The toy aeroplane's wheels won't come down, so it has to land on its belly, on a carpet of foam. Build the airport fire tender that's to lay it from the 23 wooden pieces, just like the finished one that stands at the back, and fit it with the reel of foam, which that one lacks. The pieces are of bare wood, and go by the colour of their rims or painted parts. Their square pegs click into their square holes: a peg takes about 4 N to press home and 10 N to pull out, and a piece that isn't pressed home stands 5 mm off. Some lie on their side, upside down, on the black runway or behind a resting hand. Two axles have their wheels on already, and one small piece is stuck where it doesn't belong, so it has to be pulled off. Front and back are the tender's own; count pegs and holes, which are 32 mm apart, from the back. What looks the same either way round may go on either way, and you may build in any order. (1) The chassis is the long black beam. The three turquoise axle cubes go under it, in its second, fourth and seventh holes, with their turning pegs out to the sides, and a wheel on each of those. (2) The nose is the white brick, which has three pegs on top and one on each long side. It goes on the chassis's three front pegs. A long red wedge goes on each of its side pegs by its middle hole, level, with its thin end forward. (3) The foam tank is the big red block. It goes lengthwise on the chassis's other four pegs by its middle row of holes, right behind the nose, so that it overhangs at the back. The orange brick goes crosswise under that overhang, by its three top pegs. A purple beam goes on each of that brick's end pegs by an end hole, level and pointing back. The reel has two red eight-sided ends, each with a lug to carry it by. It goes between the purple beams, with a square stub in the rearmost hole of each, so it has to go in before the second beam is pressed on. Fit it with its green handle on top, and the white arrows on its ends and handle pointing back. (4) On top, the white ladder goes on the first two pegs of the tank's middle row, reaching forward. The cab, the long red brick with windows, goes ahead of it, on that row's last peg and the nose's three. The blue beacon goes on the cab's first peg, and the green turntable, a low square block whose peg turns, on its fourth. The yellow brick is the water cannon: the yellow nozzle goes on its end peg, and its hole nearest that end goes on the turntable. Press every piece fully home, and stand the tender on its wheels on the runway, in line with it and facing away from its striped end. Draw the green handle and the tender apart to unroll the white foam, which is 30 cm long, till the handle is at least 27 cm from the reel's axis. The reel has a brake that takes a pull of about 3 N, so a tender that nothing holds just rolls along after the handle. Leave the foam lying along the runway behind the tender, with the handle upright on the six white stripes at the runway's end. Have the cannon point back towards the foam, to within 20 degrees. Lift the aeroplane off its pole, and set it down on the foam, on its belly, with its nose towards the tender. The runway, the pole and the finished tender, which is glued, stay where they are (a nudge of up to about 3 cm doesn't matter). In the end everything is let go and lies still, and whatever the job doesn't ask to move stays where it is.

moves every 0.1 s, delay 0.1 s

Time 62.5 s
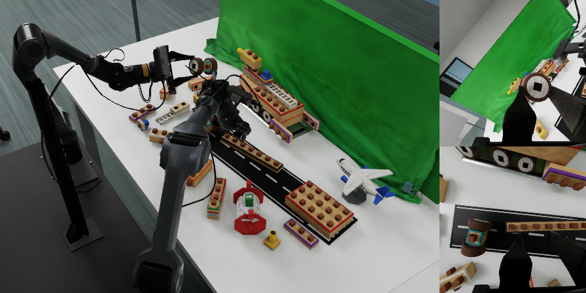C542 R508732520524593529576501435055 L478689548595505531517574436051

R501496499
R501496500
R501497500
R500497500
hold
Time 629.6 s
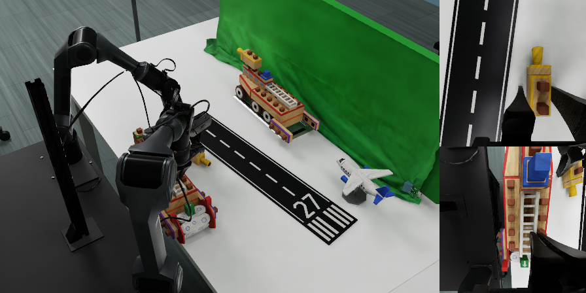C542 R468719462491599510583502555005 L474746511525594479435500424052

R499487509506500500497
R500489508505500499497
R501491506504500499497
R502495504503501499497
R502497502
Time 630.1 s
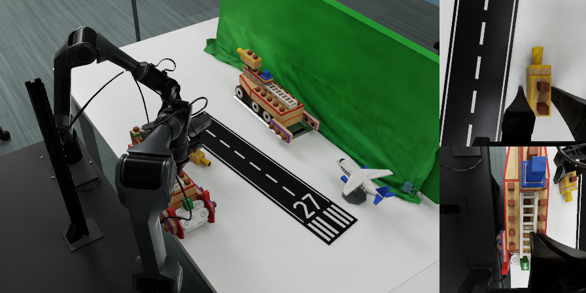C542 R467716463490599513583501556005 L474746511525594479435500424052

R502498502
R502499502
R502500502
R502500502
R502500501
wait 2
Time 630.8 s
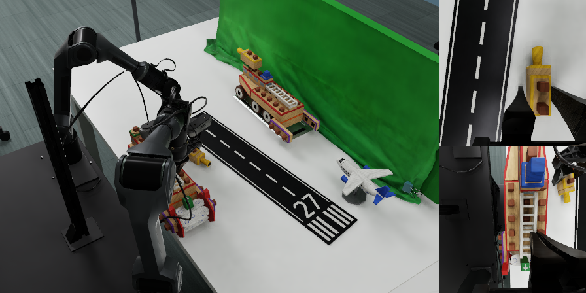C542 R466716464490598515583500556005 L474746511525594479435500424052

hold
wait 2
R500496499501499500497
R499492498502498500497
R498490496503497500497
R497488495503496500497
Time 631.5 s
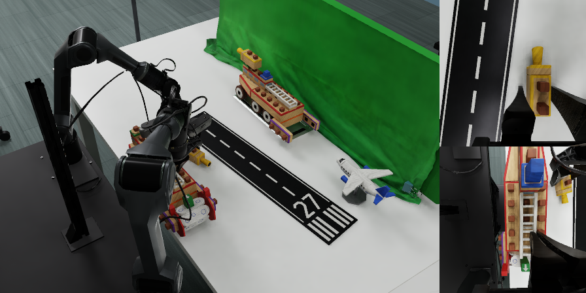C542 R467715464490598517582499557005 L474746511525594479435500424052

R495494497502496501497
R493501498
R493505498
R492506499499499502497
R492507499499499503497
